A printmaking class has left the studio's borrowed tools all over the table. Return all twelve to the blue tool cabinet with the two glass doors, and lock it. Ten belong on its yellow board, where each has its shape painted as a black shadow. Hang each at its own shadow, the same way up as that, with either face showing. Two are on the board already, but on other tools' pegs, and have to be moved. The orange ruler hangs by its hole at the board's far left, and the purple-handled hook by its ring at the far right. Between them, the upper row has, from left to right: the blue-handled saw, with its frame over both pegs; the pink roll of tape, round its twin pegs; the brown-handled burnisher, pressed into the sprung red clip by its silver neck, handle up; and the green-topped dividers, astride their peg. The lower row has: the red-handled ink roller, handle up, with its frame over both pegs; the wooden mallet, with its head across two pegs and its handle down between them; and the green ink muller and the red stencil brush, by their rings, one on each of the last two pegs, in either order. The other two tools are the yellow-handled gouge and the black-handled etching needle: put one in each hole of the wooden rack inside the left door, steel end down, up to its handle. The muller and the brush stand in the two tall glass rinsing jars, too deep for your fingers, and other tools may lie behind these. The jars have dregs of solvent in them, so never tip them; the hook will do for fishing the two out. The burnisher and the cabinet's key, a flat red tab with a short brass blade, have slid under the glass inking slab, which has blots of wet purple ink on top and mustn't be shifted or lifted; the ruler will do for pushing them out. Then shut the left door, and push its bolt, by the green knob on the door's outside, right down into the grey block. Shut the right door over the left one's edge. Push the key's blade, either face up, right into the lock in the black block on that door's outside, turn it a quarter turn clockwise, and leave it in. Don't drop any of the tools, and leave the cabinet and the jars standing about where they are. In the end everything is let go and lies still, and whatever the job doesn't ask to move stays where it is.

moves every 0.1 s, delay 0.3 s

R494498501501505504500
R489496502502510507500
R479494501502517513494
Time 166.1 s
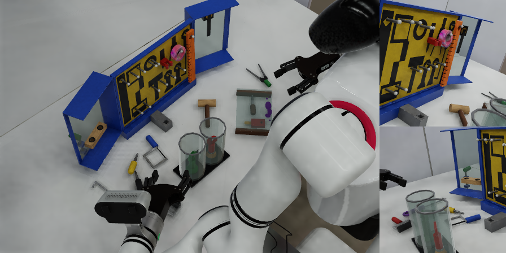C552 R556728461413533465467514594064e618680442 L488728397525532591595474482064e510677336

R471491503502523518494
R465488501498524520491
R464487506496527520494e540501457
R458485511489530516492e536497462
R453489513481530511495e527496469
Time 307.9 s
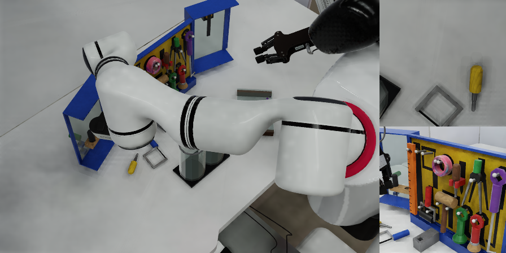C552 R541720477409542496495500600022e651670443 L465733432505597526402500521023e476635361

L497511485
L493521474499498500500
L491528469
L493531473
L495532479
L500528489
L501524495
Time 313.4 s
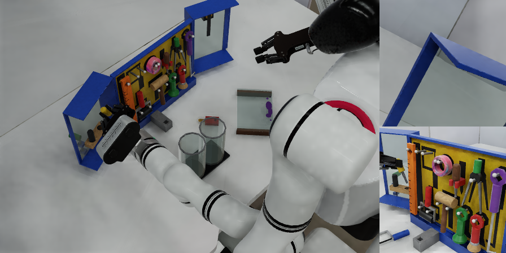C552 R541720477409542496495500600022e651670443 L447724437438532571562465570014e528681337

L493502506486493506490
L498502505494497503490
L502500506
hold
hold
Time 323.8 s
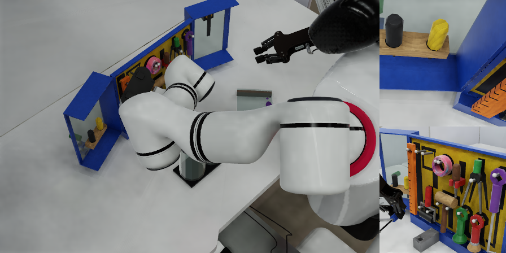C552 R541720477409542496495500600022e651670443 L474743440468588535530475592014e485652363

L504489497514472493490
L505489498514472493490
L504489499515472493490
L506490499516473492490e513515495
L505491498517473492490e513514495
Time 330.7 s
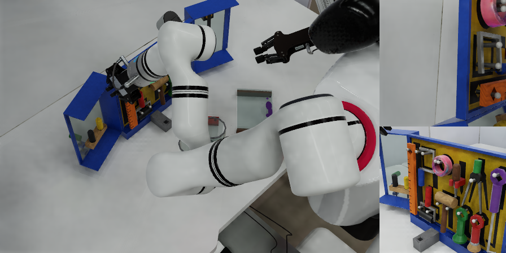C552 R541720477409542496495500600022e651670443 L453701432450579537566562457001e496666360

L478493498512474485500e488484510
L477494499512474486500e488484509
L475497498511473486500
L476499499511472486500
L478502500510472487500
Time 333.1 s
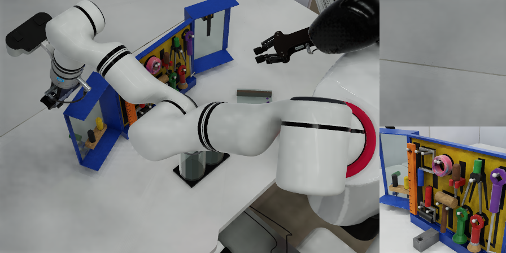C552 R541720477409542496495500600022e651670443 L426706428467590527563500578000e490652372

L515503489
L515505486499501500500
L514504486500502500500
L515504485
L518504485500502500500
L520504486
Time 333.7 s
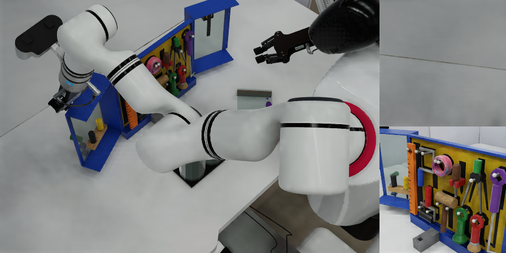C552 R541720477409542496495500600022e651670443 L432705424466590528564500577000e493658369

L526505485501502500500
L531505485501503501500
L537506488501504500500
L540505491501504500500e515517482
L541504497501503500500e513514483
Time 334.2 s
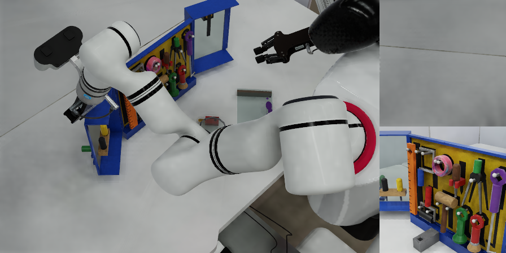C552 R541720477409542496495500600022e651670443 L443705417465588531567500574000e500666364

L540504501501503500500
L539503507501504501500
L538503510501504501500
L536503516502504501500e509505496
L534502520502504501500e503502496
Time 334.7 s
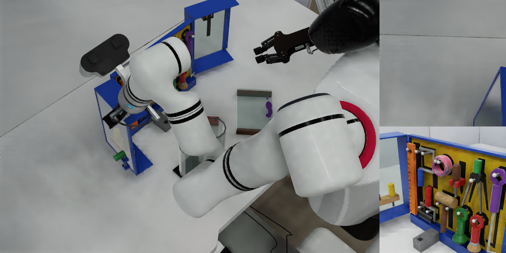C552 R541720477409542496495500600022e651670443 L463705417465587536572500569000e508674359

L528501523501504501500
L525500528502503501500
L522499535502505502500
L517499537502505502500e493492513
L511498536502504502500e489490513
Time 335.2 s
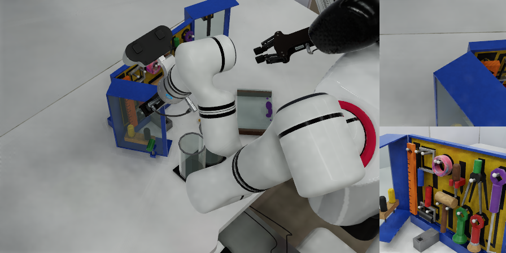C552 R541720477409542496495500600022e651670443 L478706426466585540576500565000e513675360

L506497535502504502500
L501497530502503502500
L500498525501503501500
L500499518e483489505
L499498515501502501500e479488502
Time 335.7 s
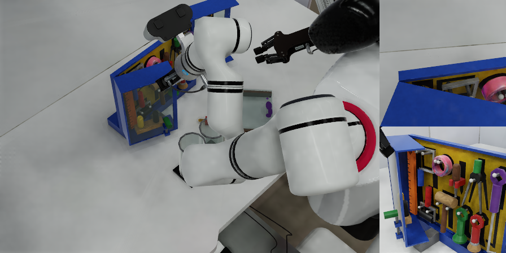C552 R541720477409542496495500600022e651670443 L485706445467583545581500559000e510671367

L494497512
L495498512
L497499512501501500500
L498498511e483489500
L498498506e484490498
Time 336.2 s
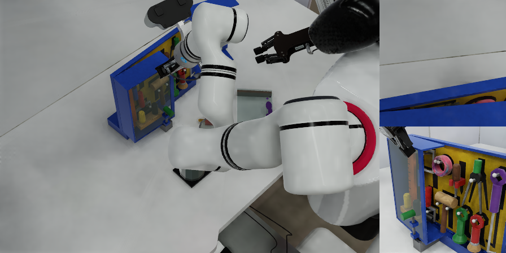C552 R541720477409542496495500600022e651670443 L485706452467583546582501557000e505667370

L496498502
L497499500
L497498501
L497498501
L497498501
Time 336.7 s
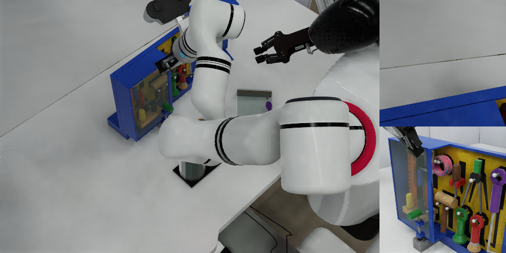C552 R541720477409542496495500600022e651670443 L485706455469583547583500556000e502664371

L498499501
L498499501
L498499500
L498499500
L498499501
L498499500
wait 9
L507500494
L513500488
L519504485500499499500
L524510483e495501492
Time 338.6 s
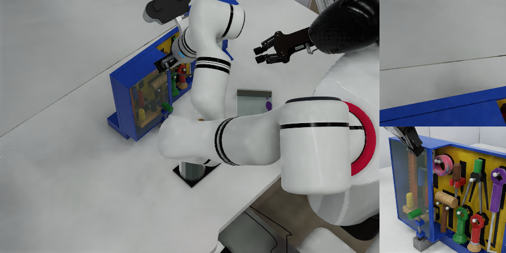C552 R541720477409542496495500600022e651670443 L484705454467582547582501557000e501664371

L518516488498498497500e491497495
L507520491497496498500
L500530497497494498500
L497539502497493497500
L494543504497492496500e499497504
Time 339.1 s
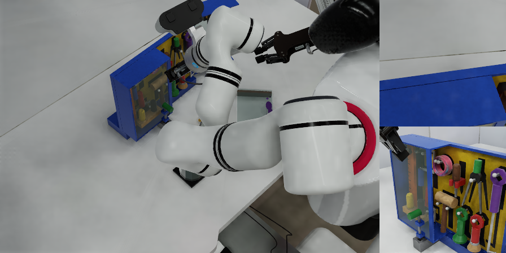C552 R541720477409542496495500600022e651670443 L489708449464581546579500562000e501665368

L494544506497493496500e496494507
L495535505497496498500
L501530503498497498500
L507522502
L509516500e495495502
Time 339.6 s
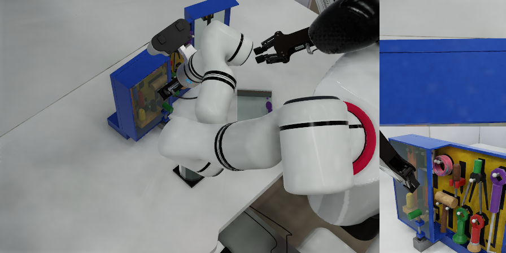C552 R541720477409542496495500600022e651670443 L482725451460584538570501571000e501665369

L508514499e491493502
L505512498
L505512497
L507513497
L507514497e496496502
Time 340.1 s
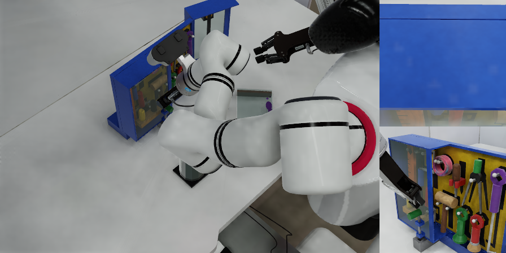C552 R541720477409542496495500600022e651670443 L482733452460584537569501573000e501664370

L507514497e495494503
L505508498
L505505497
L506505497
L506505497
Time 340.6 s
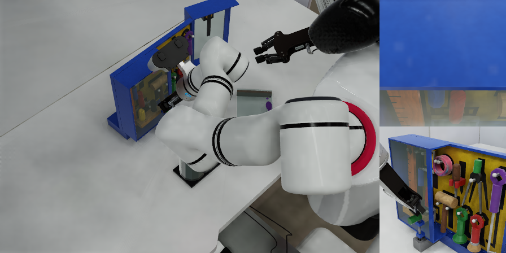C552 R541720477409542496495500600022e651670443 L482738453460584537569501572000e500663370

L506505497
L506505497
L505503498
L504502499
L503501499
L502501499
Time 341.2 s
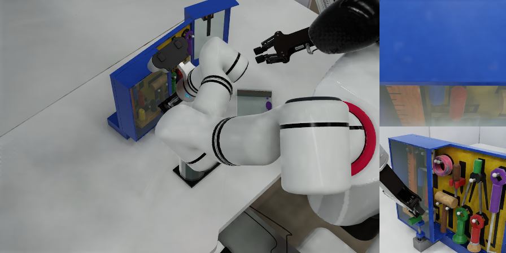C552 R541720477409542496495500600022e652669444 L483738452461584537569500573000e500663370

L502501500
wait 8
R497494506498503497500 L506494496
R494487511497505494500 L510487492
R489478521498507490493 L508480485503505501500
R492485517499505492493 L500487487502504501500
R490481521503505493495 L497488482502505501500e482496477
R494489513498506493500 L500489489503505501500e485495484
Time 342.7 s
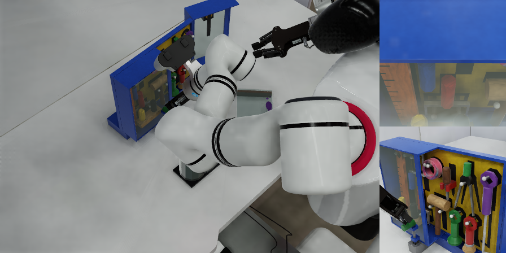C552 R538716481414550499505510599020e653665450 L489733450464584540572498569000e498663367

R487478522502505492494 L496489476506509502500
R491487517499507492494 L496491482505508502500
R484475525501508491500e472489525 L492492471505510503500
R482478534495515485500e453486533 L496487461512520505500
R473471540497516485500 L489492444515523506500
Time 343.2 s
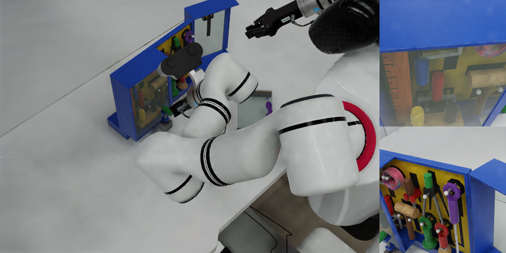C552 R533708490421560508518510598011e646652467 L490729441469581550580494560000e490661348

R473479540497517484490 L484497438515522507500
R472482541498518484490 L485498441515521508500
R481489521499510491500 L490502460508512506500
R482495514499508494500 L495504462508512505500
R487507524497515489500 L495497461515518507500
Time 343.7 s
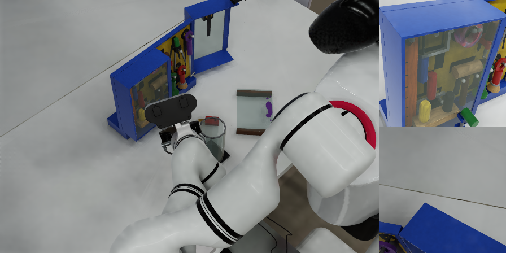C552 R524700511448582524554510584000e621643479 L489723420490559580598491519000e490652310

R482508520499514490500e442490489 L494506457511513506500
R482512512499511492500e448494484 L501502473508509503500
R490520504498508494500 L502499489505505502500
R492517501500505496500 L500500496
R496510499500502498500
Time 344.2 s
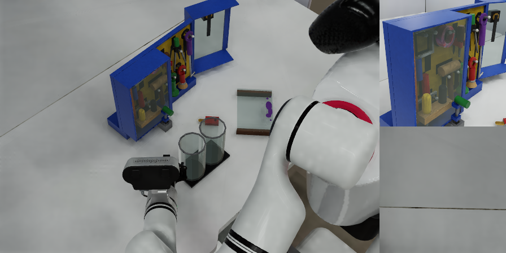C552 R518703522468590531572502569000e597635479 L486723403504543590600499496000e503650295

R497502498
hold
hold
hold
hold
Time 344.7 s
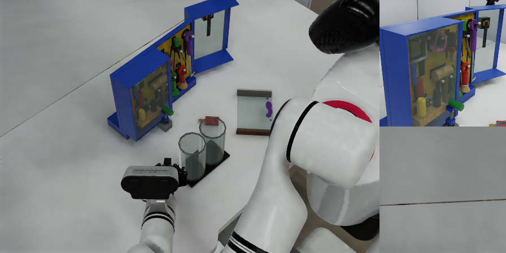C552 R516707523472591532575500566000e588635475 L486723402505542591600500495000e504652295

R503500495
R507500490
R514502489
R517502490501499500500
R518502490
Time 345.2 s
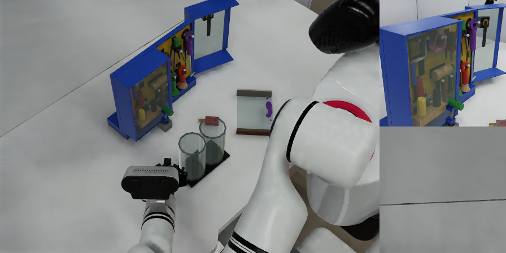C552 R516707520471591531575501567000e591636476 L486723402505542591600500495000e505652295

R519502491501499500500
R519502488
R519502486501499500500
R519502480501497500500
R520502475501497500500
